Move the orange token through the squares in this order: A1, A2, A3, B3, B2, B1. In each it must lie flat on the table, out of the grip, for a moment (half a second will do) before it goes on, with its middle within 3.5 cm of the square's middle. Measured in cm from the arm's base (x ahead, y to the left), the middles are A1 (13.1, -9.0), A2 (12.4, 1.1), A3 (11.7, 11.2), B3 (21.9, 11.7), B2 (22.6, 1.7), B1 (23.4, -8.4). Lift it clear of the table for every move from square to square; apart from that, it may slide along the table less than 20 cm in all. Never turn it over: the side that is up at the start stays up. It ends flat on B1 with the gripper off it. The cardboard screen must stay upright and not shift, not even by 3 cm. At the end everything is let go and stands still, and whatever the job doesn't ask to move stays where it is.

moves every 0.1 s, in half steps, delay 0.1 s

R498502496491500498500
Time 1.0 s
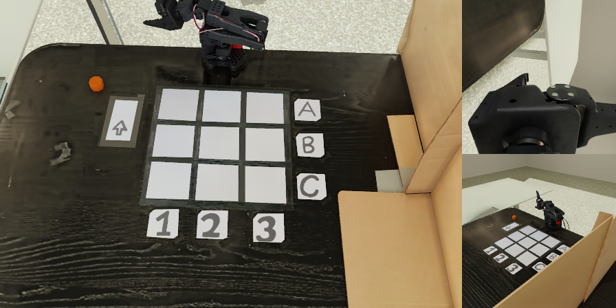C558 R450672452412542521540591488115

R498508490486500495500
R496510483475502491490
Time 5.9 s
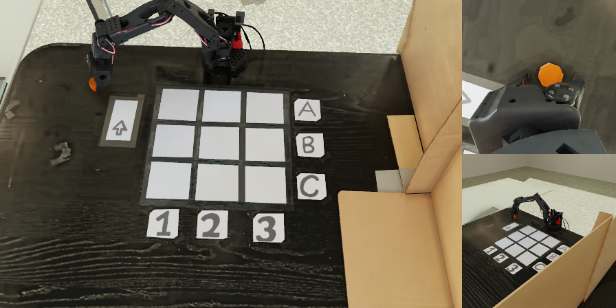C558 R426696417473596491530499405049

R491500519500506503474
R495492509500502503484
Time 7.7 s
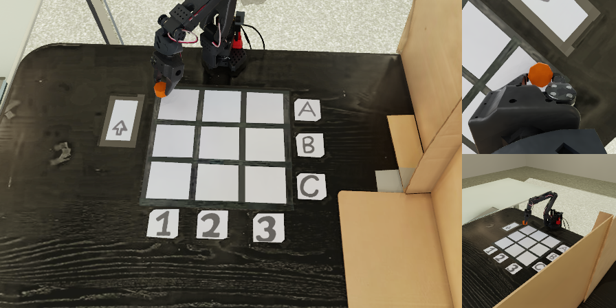C558 R467689411482596481568498426029

R519514493497486503490
R515520492497488503490
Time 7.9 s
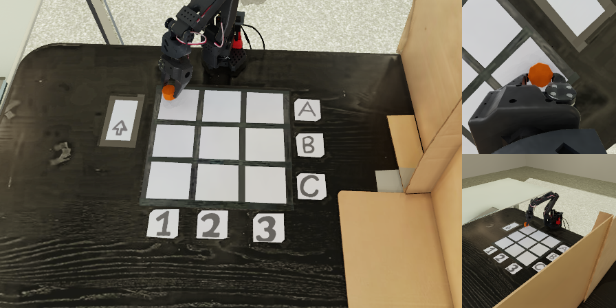C558 R470691410483596479572498431029

R515522495499490501490
R512516495499492501490
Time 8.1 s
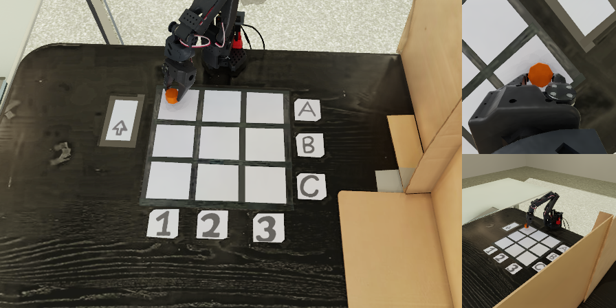C558 R472693409483596478575498434029

R505516497
R503516497499498501490
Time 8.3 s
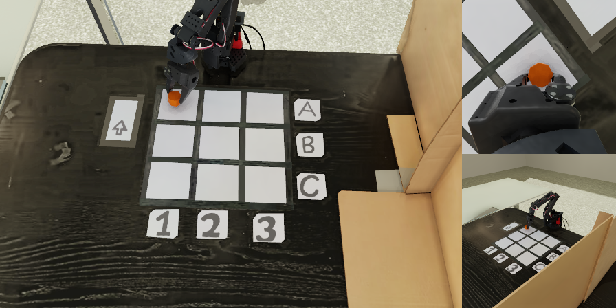C558 R473694409483596477577498436029

R501512499
R500506500
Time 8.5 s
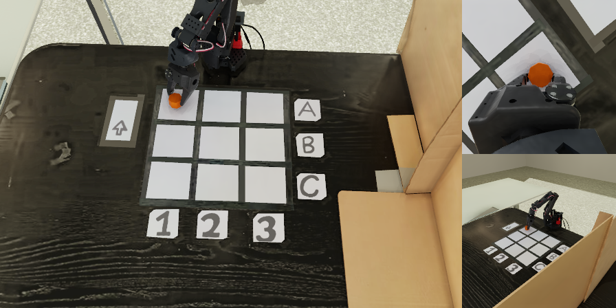C558 R473695409483596477577498436029

R499504499
R503502494507494495526
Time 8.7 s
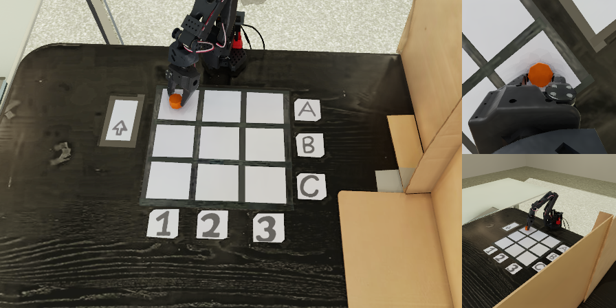C558 R473696409484596477577498436029

R508500491515490489526
R509498492515490489520
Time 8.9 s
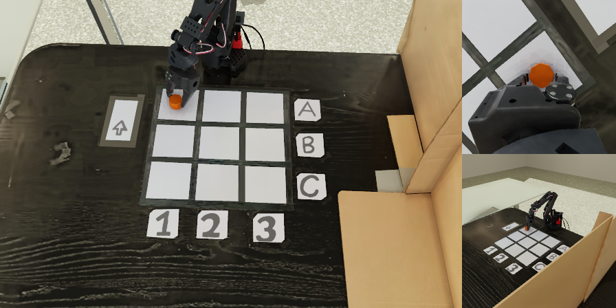C558 R474696408486597479578498438042

R503498494507494495506
R500500497
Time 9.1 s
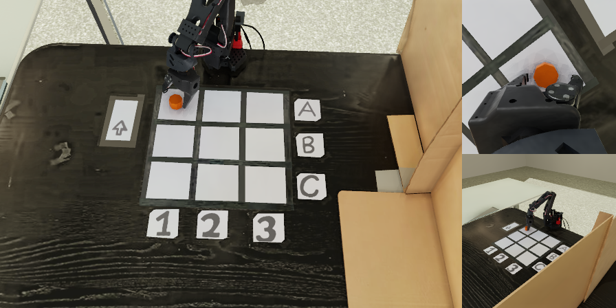C558 R475696408490598483580498440053

hold
hold
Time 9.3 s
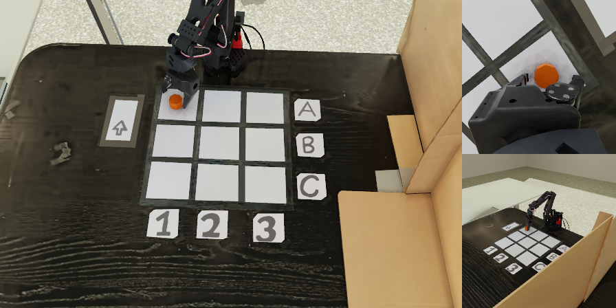C558 R475696407490598484580498440054

hold
R490500499500504500484
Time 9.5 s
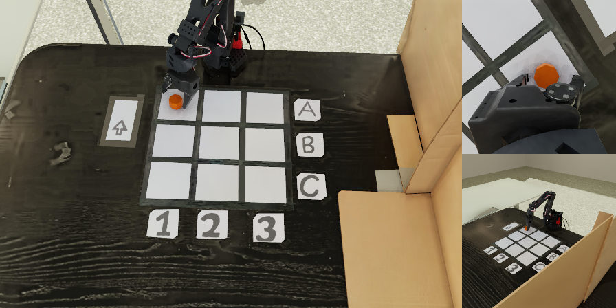C558 R475696407490598484580498440054

R479500500500512500484
R482500502499512501467
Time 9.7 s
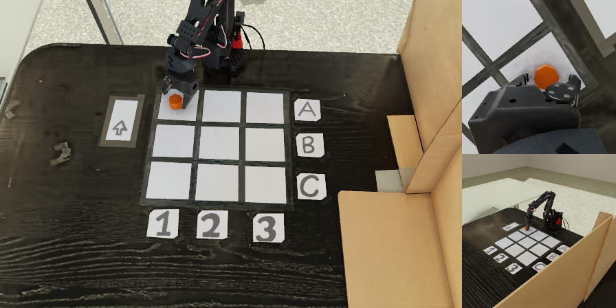C558 R474696407490598484579498439046

R486500506499510501475
R493492505499504501485
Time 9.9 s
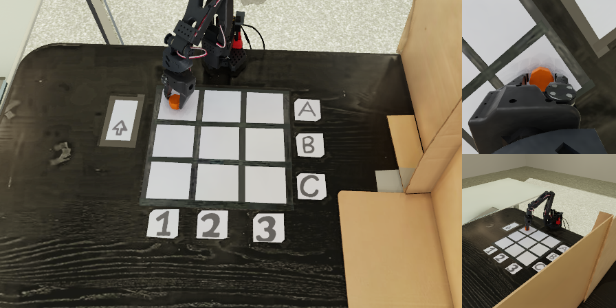C558 R472696407490598484577498436031

R499484501499502501489
R513470501499494501489
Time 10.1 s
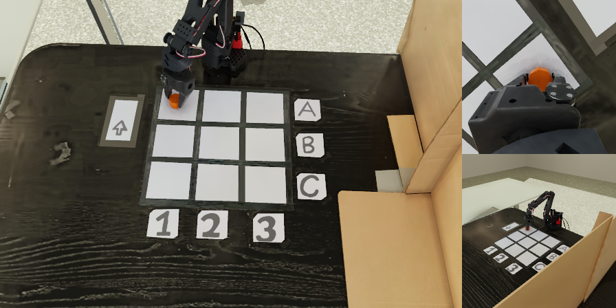C558 R472696408490599486576498435029

R524456497497484503489
R538462496496474502490
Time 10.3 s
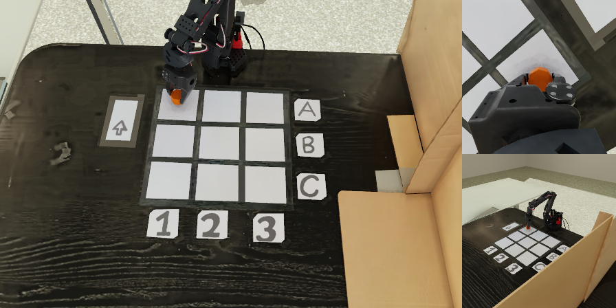C558 R474693409491599486578498438029

R548472494496468502490
R551486497497464500490
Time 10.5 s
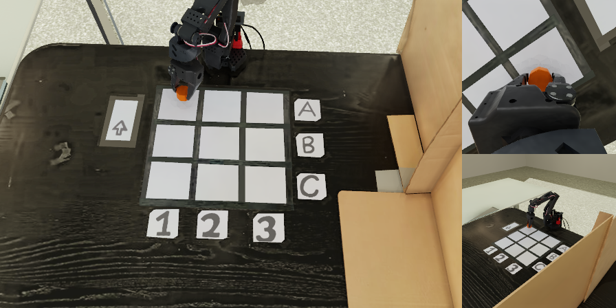C558 R478689408492598484584498446029

R550496501500464500490
R547502502500464500490
